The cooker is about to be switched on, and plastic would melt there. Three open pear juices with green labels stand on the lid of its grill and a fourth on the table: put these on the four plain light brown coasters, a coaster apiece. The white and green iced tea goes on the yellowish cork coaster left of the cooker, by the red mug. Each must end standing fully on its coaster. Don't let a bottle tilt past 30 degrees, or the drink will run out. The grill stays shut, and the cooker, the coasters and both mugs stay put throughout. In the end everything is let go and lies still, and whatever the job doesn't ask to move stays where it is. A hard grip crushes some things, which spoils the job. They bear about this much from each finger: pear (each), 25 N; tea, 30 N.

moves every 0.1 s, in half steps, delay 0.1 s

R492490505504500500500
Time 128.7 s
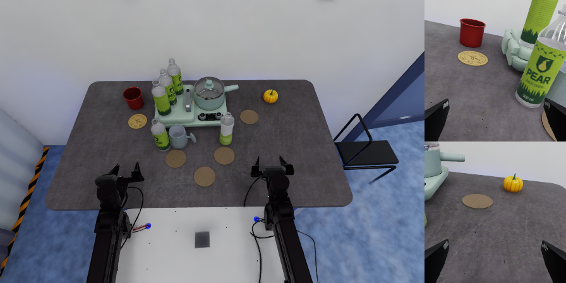C558 R563713366503519598599490499088 L414712356503519598598479501088

R483480509508500501500
R444474518510490503500
R410472525508482505500
R377476529504472506500
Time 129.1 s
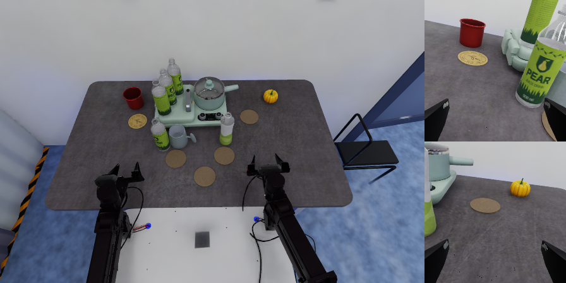C558 R556712368498518598599488505088 L414712356503519598598479501088

R365474530501468508500
R357470531501466512500
R353476531499466512500
R353482529495466510500
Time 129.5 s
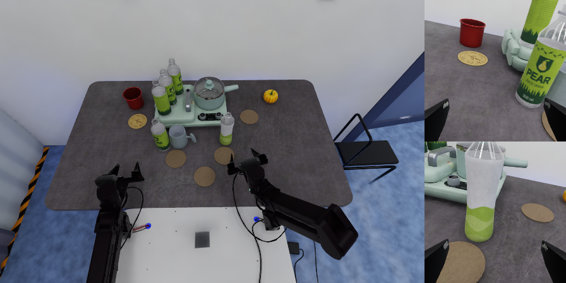C558 R530712373476523594596489527088 L414712356503519598598479501088

R354484527493466508500
R354488527494464506500
R354492525494464506500
R356492525494464504500
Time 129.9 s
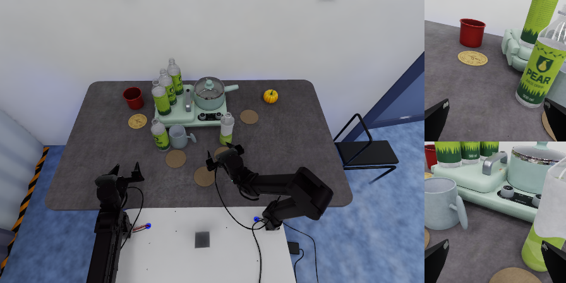C558 R504712378456528585588493547088 L414712356503519598598479501088

R354490525492464503500
R356494525492464501500
R356500523492464499500
R362502526492466497500
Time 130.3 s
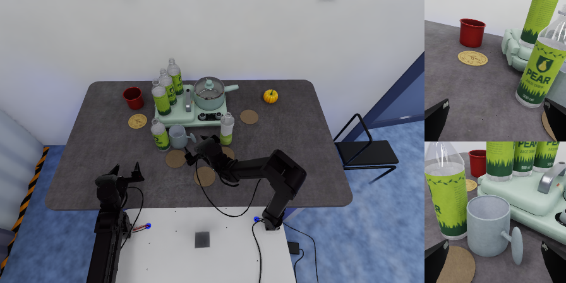C558 R477710383438530573576497565088 L414712356503519598598479501088

R364500526494468498500
R386502527494476498500
R404506527496482498500
R438506523498490500500
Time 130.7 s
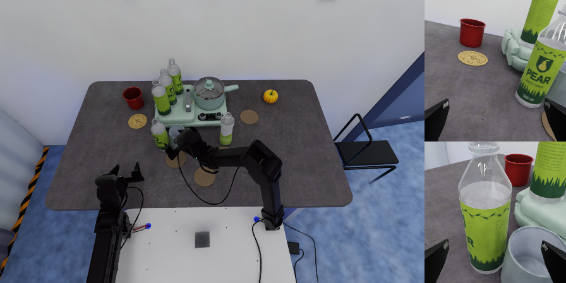C558 R454710389427533560564500577088 L414712356503519598598479501088

R458506519
R477504510
R488502503
R494504500
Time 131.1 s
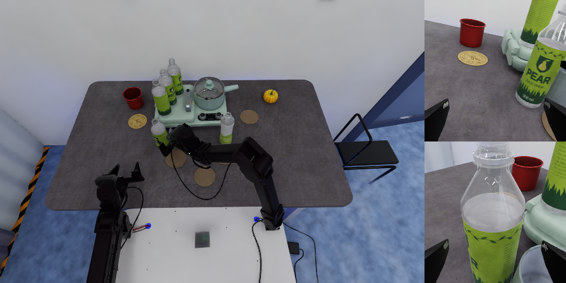C558 R448710392426533558562500579088 L414712356503519598598479501088

R494504500
R492502499
R492502499
R494502500
R496504500
hold
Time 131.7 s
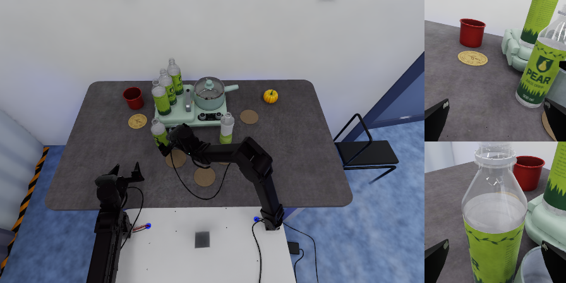C558 R447710392425533558561500579088 L414712356503519598598479501088

hold
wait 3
R489498507
R479496516498500498500
R470496524
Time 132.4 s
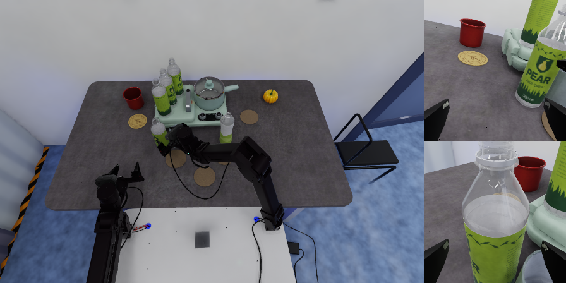C558 R445710394425533557561500579088 L414712356503519598598479501088

R466496528
R474500520500500500477
R483502513500500500477
R493500508500500500479
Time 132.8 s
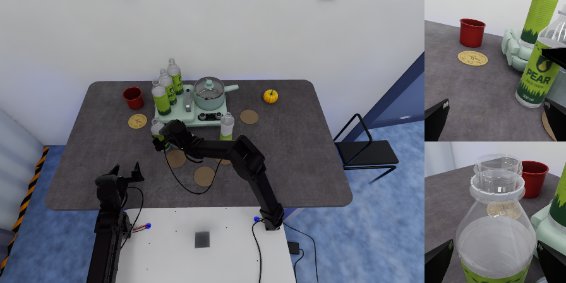C558 R440709398425533557561500579073 L414712356503519598598479501088

R498496504500500500491
R500498502500500500494
R500498502500500500495
R500498502500500500495
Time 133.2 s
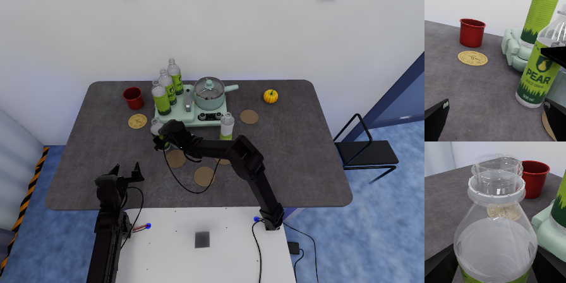C558 R439709398425534557561500579064 L414712356503519598598479501088

R500498502500502502505
R500488500
R500478498500504500500
R502462470500510500500
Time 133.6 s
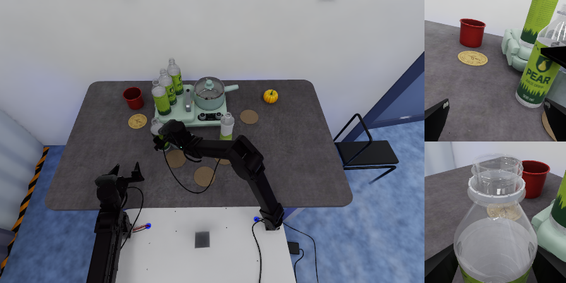C558 R439709398425534557561500579064 L414712356503519598598479501088

R506446446502514502500
R523444430504516506500
R543460429502516506500
R586476450500520504500
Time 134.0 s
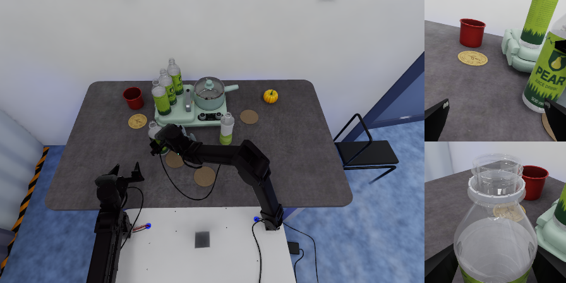C558 R441702387429534561565499576064 L414712356503519598598479501088

R613478468502520504500
R633476486502520504500
R643478497502518504500
R646484501502518504500
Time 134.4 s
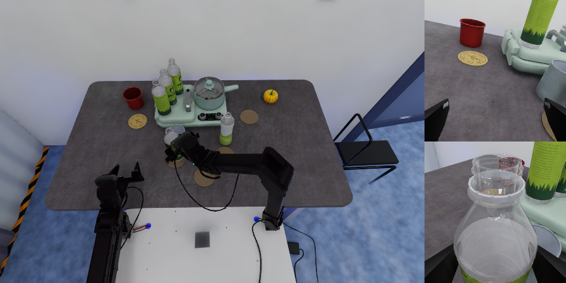C558 R462700380435535568572499569063 L414712356503519598598479501088

R644488501500516504500
R643490499500516504500
R641492497500514502500
R640494501500514500500
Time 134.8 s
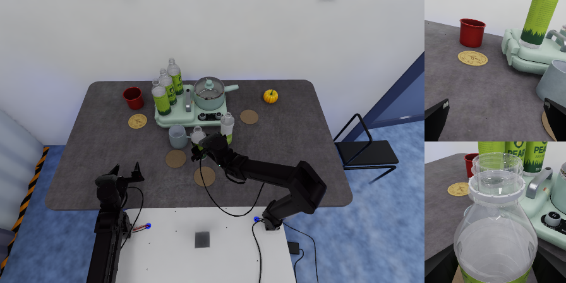C558 R490698380443534575580500560063 L414712356503519598598479501088

R638494504502512500500
R637490520502514500500
R634490530504514502500
R626488552504516502500
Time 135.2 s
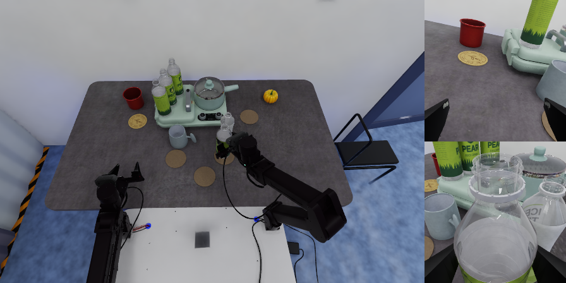C558 R517697383452534581586500551063 L414712356503519598598479501088

R619488567506518502500
R603486594506520502500
R590480613508520501500
R571480626508522501500
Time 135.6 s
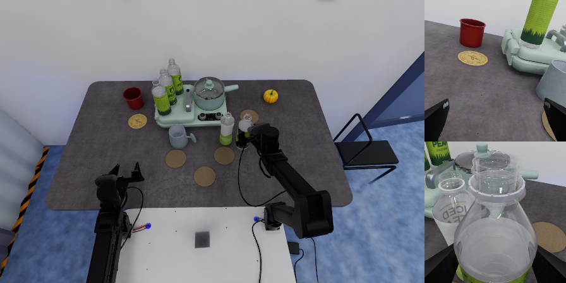C558 R539698398464535587592501538063 L414712356503519598598479501088

R560486631506522500500
R548492638506526500500
R542494640504530500500
R530500631504530500500
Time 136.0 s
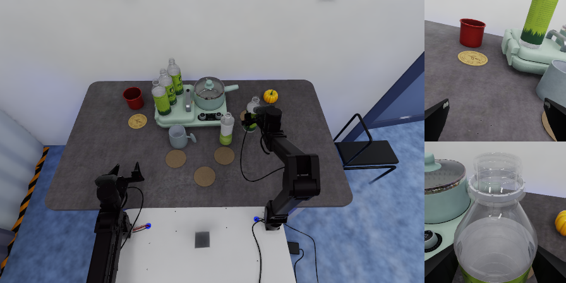C558 R550699424477535591597500525063 L414712356503519598598479501088

R521506620506530500500
R512518585506522502500
R508524557504516502500
R504520530504508502500
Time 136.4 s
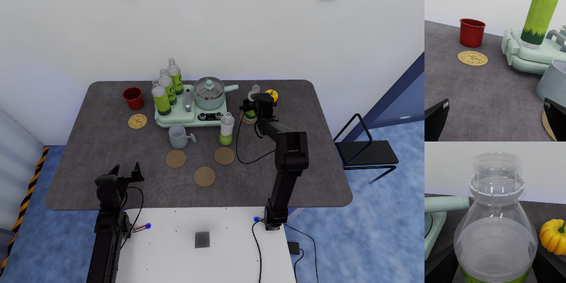C558 R553703443490534593599499510063 L414712356503519598598479501088

R501516518506504502500
R501508508
R502504504
R502502500502502500525
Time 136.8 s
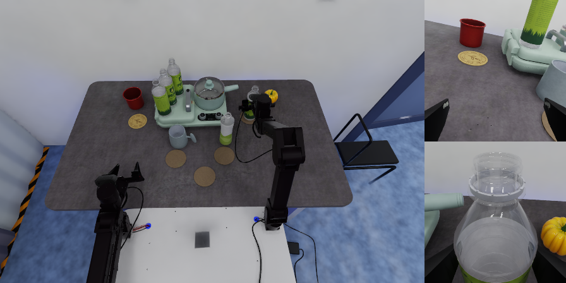C558 R553708447493533594600500508063 L414712356503519598598479501088

R502502498500502500525
R502502498498502500517
hold
R502504498
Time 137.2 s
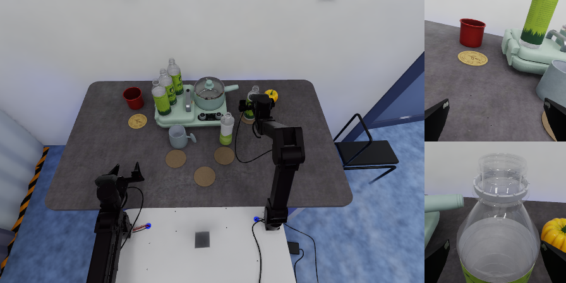C558 R553708447493533594600500508087 L414712356503519598598479501088

R502500498
hold
R501498482502502502500 L508488507504500500500
R505492466 L513478515508498501500
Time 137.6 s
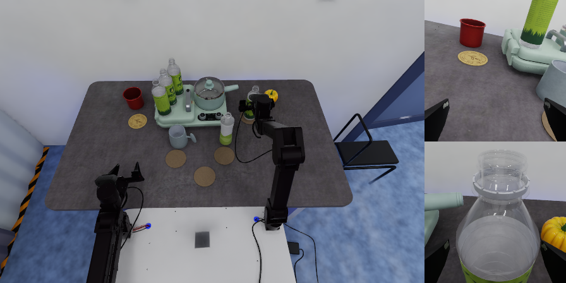C558 R553709447493533594600500507087 L414712356503519598598479501088

R518482441506506500500 L554470532510508503500
R532474422510508501500 L587466545512516505500
R569472411514516501500 L618470551508526507500
R599470407516522501500 L630472554506530506500
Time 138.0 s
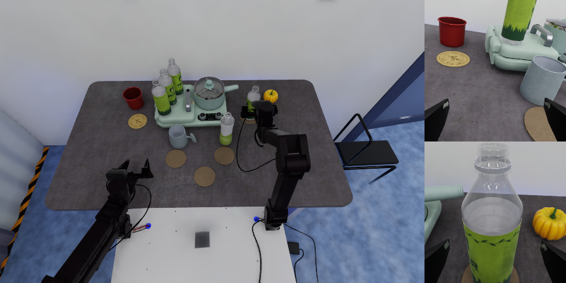C558 R557707435496531595600500504087 L426711362511520597598483492088

R602472417514524501500 L640482555502534506500
R585476430512520499500 L640490555499534508500
R556486452508512501500 L640492553497532508500
R537492467504506500500 L641494551497534510500
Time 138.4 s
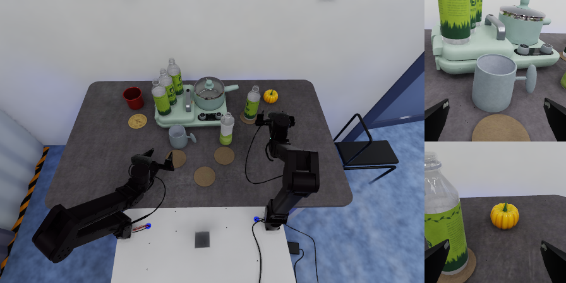C558 R575703420510524597599500489087 L452711373530524592595488472088

R515496483 L641496551497536510500
R503496492 L639500551497536510500
L641502551497536510500
L639506549497534512500
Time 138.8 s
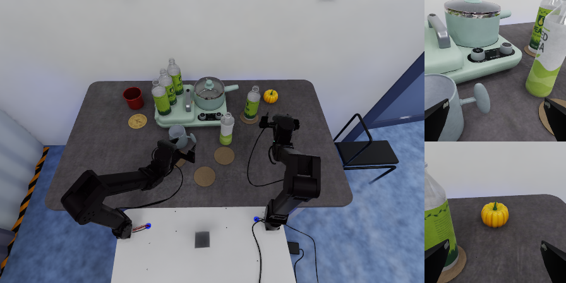C558 R578702417512523596599500487087 L478710384547529583588492453088

L637506548499534514500
L633506550499532514500
L613508547501526510500
L593512541501520508500
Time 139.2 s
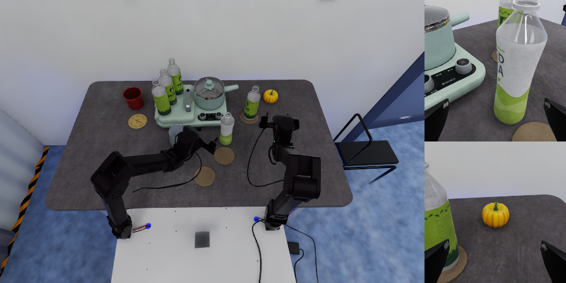C558 R578702417512523597599500488087 L502709395560532573578497437088

L560512531502512506500
L538510523502506504500
L521510510
L512510501
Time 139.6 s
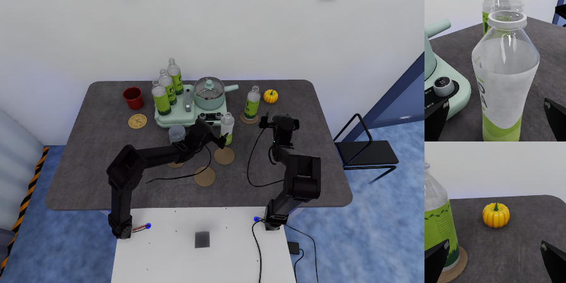C558 R577702417512523597599500488087 L512710401563533570574500433088

L508508497
L506508498
L506508498
L506508498
L504506498
L504502498
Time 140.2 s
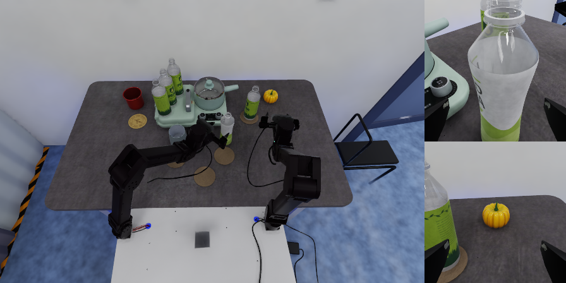C558 R577702417512523597599500488087 L513710401564533570574500433088

hold
hold
hold
hold
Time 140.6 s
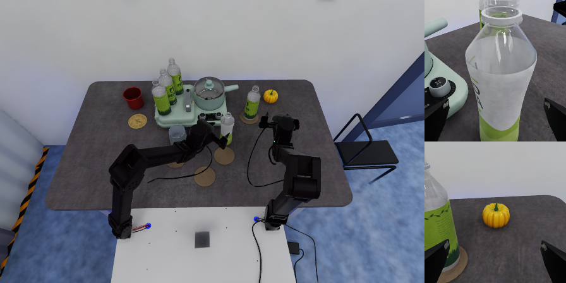C558 R577702417512523597599500488087 L513711401564533569574501432088

L511504509
L523508518498500500500
L530508524
L534504529
L526500524498500500474
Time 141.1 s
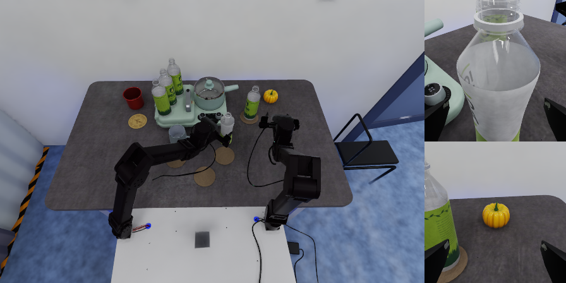C558 R577702417512523597599500488087 L518711405564533569573501432088

L517502517498500500474
L507500509500500500477
L502498502500500500490
L500498500500500500495
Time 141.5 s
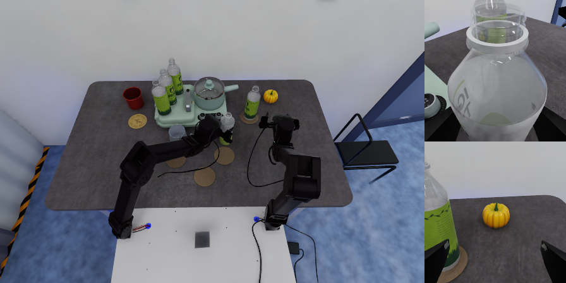C558 R577702417512523597599500488087 L521711408564534569573500432060

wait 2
L498498500500498500506
L496490500
L494482500498498502500
L479454492496492502500
L463426489498488500500
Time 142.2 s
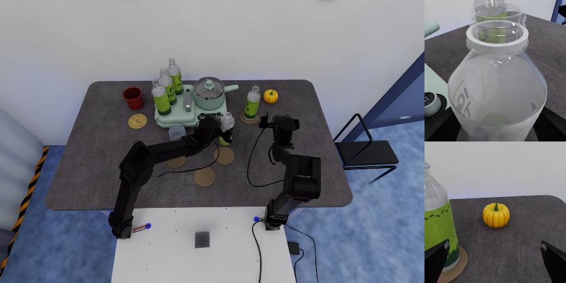C558 R577702417512523597599500488087 L520710407563536568573501432060

L431404489500480498500
L407404489500474500500
L383416503500470500500
L375422515500472500500
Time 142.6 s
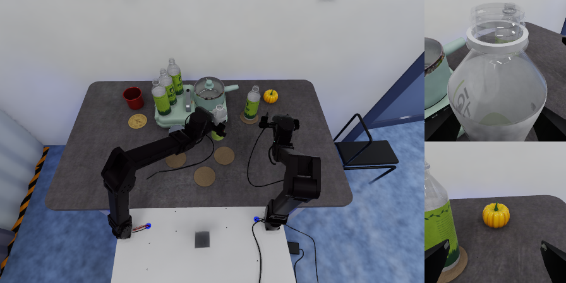C558 R577702417512523597599500488087 L508692404556535575580501440060

L366442524500472500500
L362456524500472500500
L356474519500472500500
L354484515500474500500
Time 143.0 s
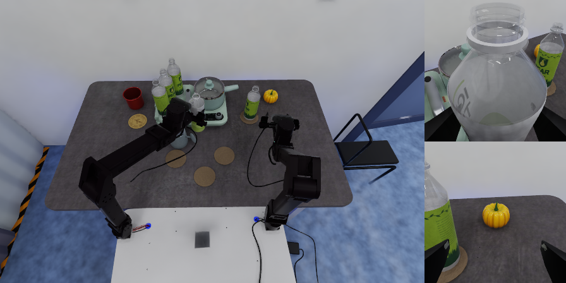C558 R577702417512523597599500488087 L484681408543534584589501454060

L355494513502476498500
L359498513502478498500
L358498519502478498500
L360494524504476498500
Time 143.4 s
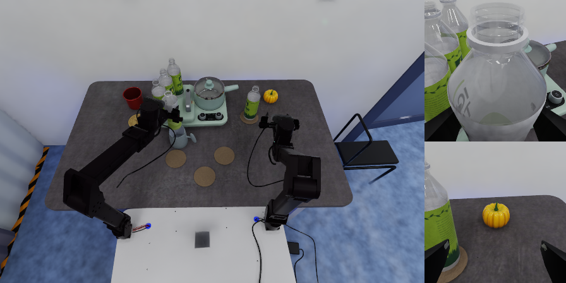C558 R577702417512523597599500488087 L456680411528534590595500470060

L361500534504476498500
L364506542504476500500
L371516556506476500500
L377524565506476500500
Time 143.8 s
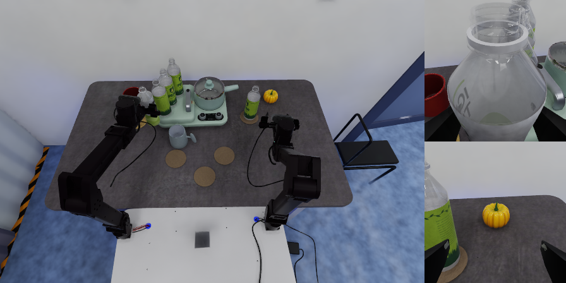C558 R577702417512523597599500488087 L429682417513534593599500486060

L388536574506476500500
L396544578508474501500
L416562572506478500500
L429570563506480500500
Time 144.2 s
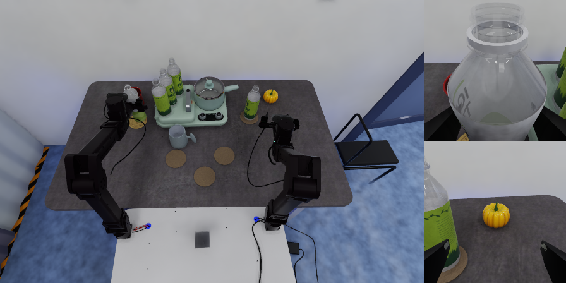C558 R577702417512523597599500488087 L409693431499534594600500501060

L453560543506486500500
L470550526506490498500
L483532513504494498500
L488528505
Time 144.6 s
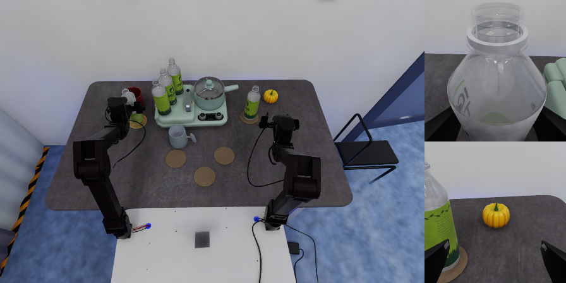C558 R577702417512523597599500488087 L402706438492534594600501508060

L490518501
L492512499
L492504499502496500528
L492502499502496500528
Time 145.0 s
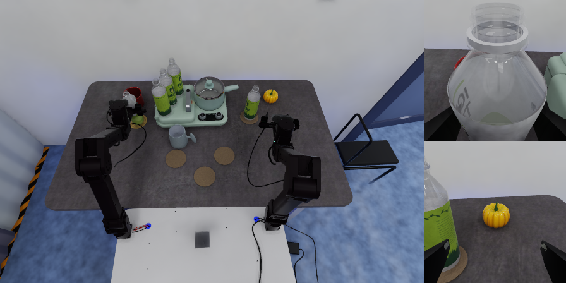C558 R577702417512523597599500488087 L401710439492534594600500508064

L494500500500496500519
L494500500
L494502498
L494500498
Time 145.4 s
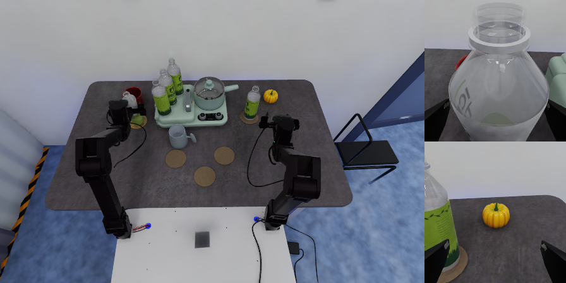C558 R577702417512523597599500488087 L401710439491534594600501509087

L496500500
hold
hold
hold
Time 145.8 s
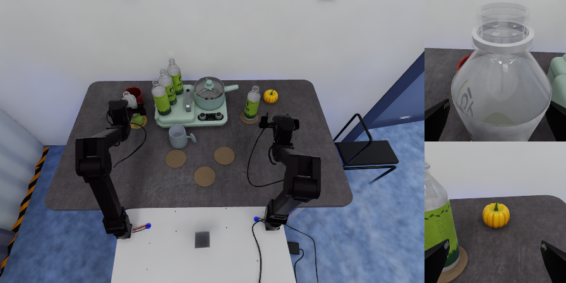C558 R577702417512523597599500488087 L401710438491534594600501510087

hold
L501498486
L502496472
L512484447
L521474429500502500500
L555458430500508498500
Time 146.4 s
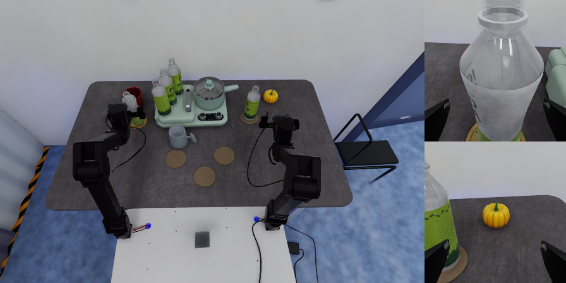C558 R577702417512523597599500488087 L401710431490535593599501510087

L583450438498514498500
L609444458498524498500
L618440473496530500500
L617440489498530500500
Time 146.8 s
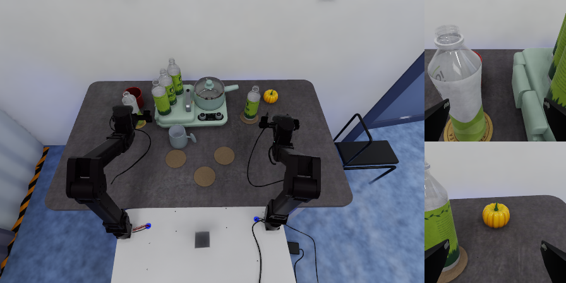C558 R577702417512523597599500488087 L417699421500535594600500500087

L614438499500530498500
L589454513502524498500
L568468523502518500500
L540488527500510500500
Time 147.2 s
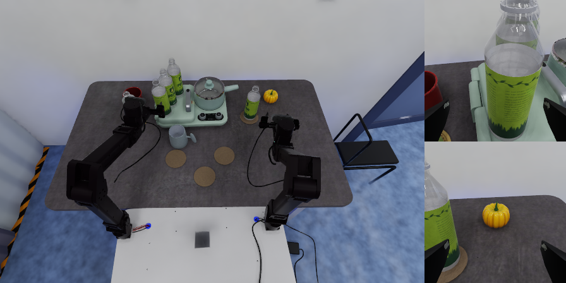C558 R577702417512523597599500488087 L436689423516533593599499484087

L524496524
L511498513
L508498505
L508496501
